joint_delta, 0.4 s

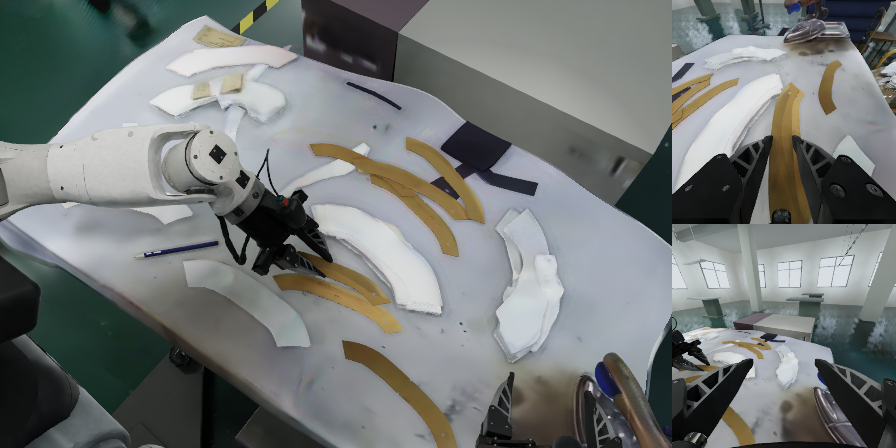R joints -97 -74 150 -117 1 39 81, 359 -409 234, 90 36 -25, 37 -93 -2, 82. L joints 45 -53 -28 -96 -29 38 -36, 425 -46 50, 15 -70 -69, -98 -21 -1, 25. Camera 43 -345 945, 43 31 -85, 58 -82 0

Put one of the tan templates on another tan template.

L509442535549525479517489
